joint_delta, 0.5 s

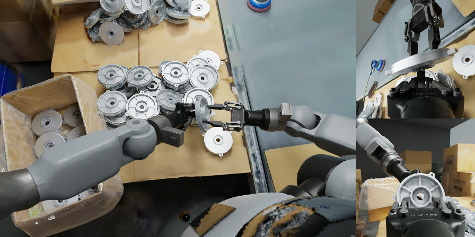R joints 55 -32 -132 117 49 27 -34, 327 -209 242, 66 75 -1, 75 -66 0, 49. L joints 150 67 -88 -110 -29 9 3, 373 -211 206, 12 -81 -58, -54 43 -72, 18. Camera 116 54 983, 31 -22 -92, -58 -82 0

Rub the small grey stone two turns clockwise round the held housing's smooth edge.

R500500500500500499500456 L435454474473465486554482
